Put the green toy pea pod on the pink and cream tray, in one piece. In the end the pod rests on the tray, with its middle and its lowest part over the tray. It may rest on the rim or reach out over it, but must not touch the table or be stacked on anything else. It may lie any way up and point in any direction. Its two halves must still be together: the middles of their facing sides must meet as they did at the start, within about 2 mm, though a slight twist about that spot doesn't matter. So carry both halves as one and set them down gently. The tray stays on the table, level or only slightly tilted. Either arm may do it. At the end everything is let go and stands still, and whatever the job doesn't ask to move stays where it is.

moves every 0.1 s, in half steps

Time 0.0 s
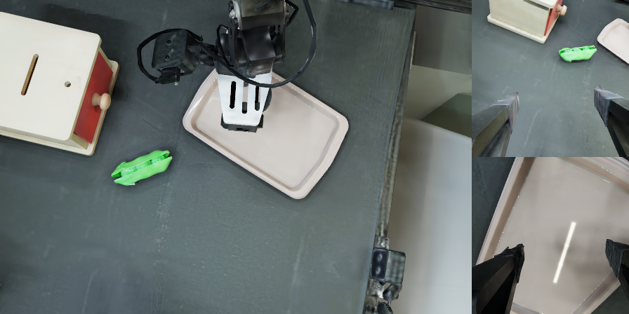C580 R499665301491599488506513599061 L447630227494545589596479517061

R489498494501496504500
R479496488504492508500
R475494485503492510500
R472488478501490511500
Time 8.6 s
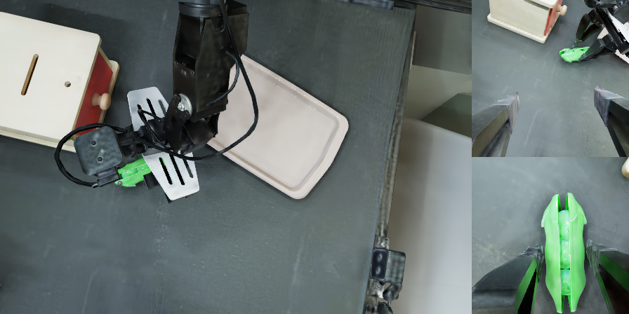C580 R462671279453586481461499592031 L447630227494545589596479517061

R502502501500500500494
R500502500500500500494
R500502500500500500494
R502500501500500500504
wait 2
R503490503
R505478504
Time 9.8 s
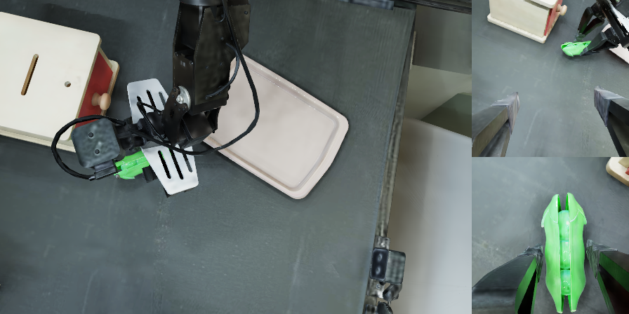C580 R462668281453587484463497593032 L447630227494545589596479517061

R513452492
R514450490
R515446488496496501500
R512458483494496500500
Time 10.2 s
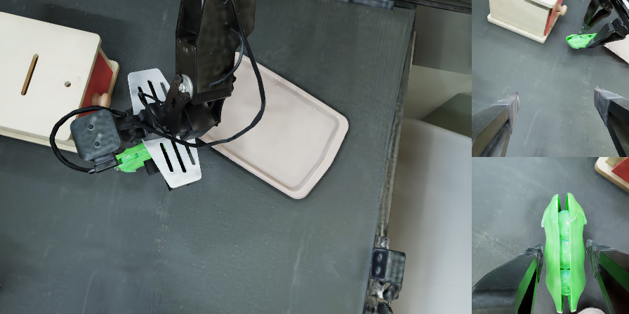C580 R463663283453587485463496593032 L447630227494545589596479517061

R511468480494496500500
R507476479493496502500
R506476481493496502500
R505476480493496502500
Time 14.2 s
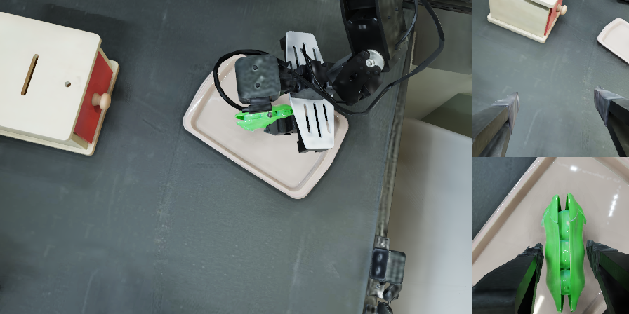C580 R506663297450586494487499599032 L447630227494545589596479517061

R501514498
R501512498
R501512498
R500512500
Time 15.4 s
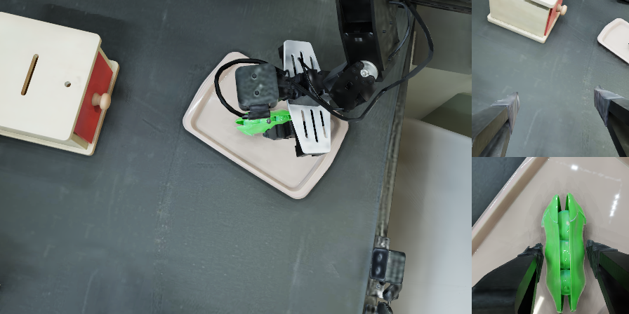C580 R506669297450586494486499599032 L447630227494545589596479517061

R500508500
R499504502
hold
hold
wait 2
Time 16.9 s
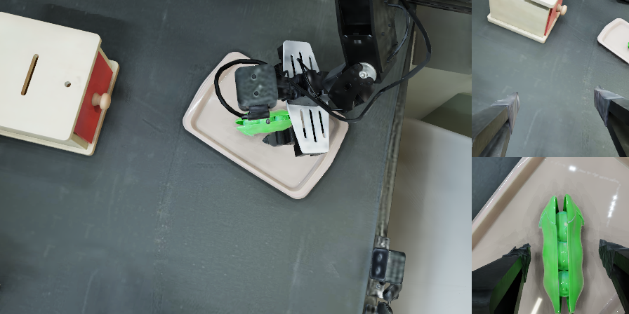C580 R506670298449586495487498599055 L447630227494545589596479517061

R507478498498500499510
R513470494
R515466494
R519460494
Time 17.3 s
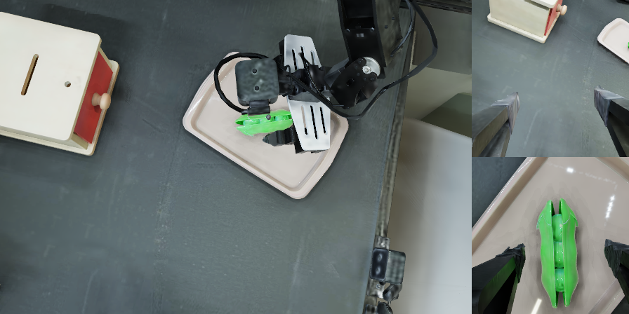C580 R506666298449586496488497599060 L447630227494545589596479517061

R521458494
R519462494
R518462496
R521460494
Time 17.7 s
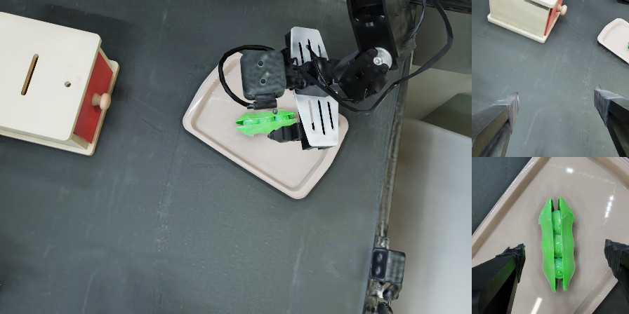C580 R507661298449586496488497599060 L447630227494545589596479517061

R520458496
R521458494
R520458496
R516470495
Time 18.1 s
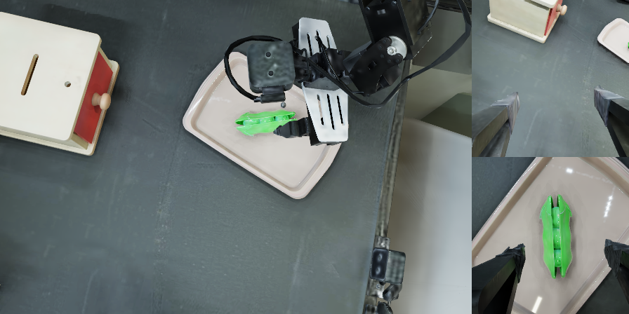C580 R509655298449586496488497599060 L447630227494545589596479517061

R515482494
R513488494
R513490494
R513490494
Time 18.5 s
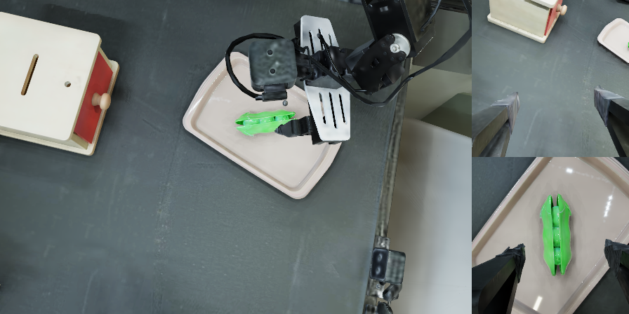C580 R509654298449586496488498599060 L447630227494545589596479517061

R511490493
R508492496
R505494498
R503498499
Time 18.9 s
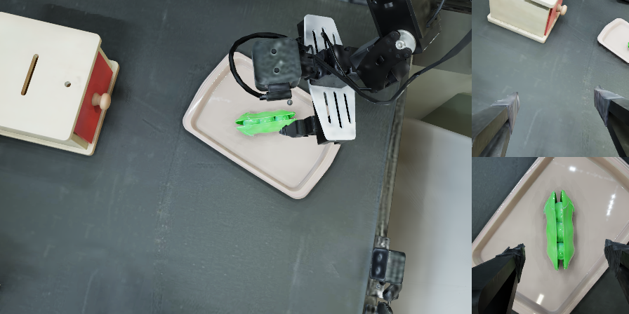C580 R510653298450586494487499599060 L447630227494545589596479517061

hold
hold
hold
hold
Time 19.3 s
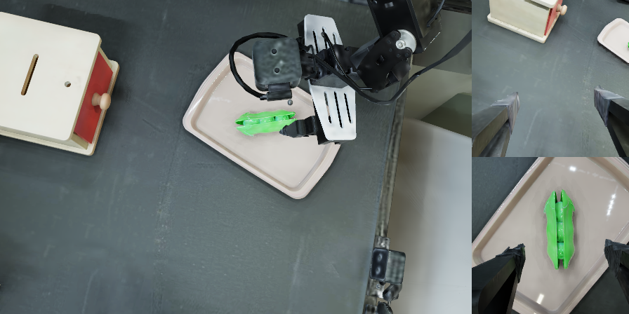C580 R510653298450586494487499599060 L447630227494545589596479517061

hold
hold
hold
hold
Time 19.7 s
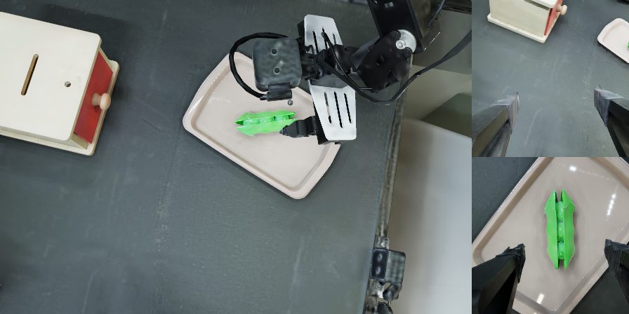C580 R510653298450586494487499599060 L447630227494545589596479517061

hold
hold
hold
hold
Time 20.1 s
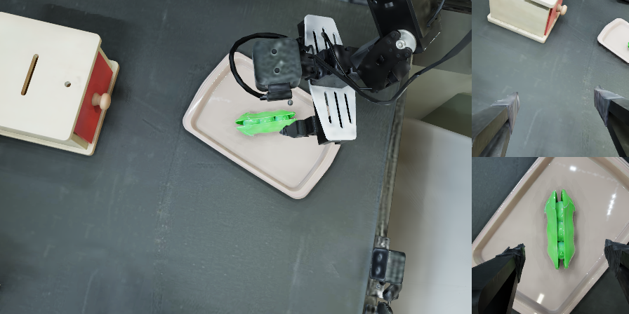C580 R510653298450586494487499599060 L447630227494545589596479517061

done
